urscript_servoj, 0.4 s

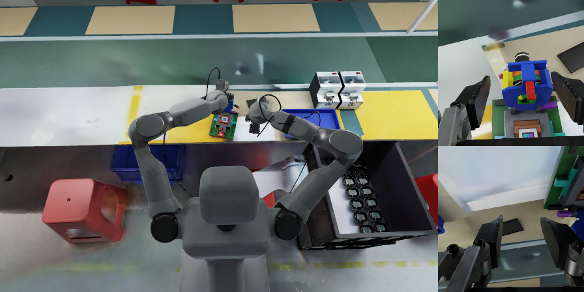R joints -120 -48 90 102 -13 16 -63, 580 -170 170, 50 -2 -87, 17 98 8, 41. L joints 124 76 -88 -78 -148 18 -38, 725 -25 218, 69 -15 -71, -23 -97 -1, 60. Camera -160 26 1257, 47 -1 -88, -2 -100 0
servoj([-2.1024, -0.8408, 1.5795, 1.7771, -0.2314, 0.2724, -1.1002]) # right
rq_move(152) # right
servoj([2.1687, 1.3341, -1.5342, -1.3648, -2.5881, 0.3097, -0.6715]) # left
rq_move(102) # left

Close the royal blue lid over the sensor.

servoj([-2.1012, -0.8423, 1.5799, 1.7751, -0.2323, 0.2706, -1.0995]) # right
rq_move(153) # right
servoj([2.2310, 1.3402, -1.6062, -1.3385, -2.5421, 0.3243, -0.7170]) # left
rq_move(101) # left
